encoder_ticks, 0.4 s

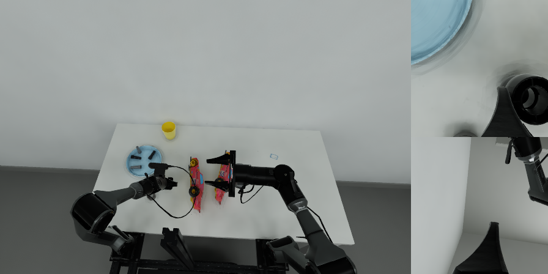R joints 19 65 -53 87 68 75, 169 -34 395, 4 100 -7, -99 3 -16, 62. L joints -32 89 -34 37 19 -64, 275 181 47, 44 -2 -90, -4 -100 1, 45. Camera -134 -39 1023, 57 3 -82, 5 -100 -1
2260,2789,1446,3041,2824,2896,62,1679,3056,1666,2468,2264,1321,45

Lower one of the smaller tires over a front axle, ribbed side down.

2265,2817,1447,3053,2818,2828,63,1681,3045,1658,2437,2279,1356,34
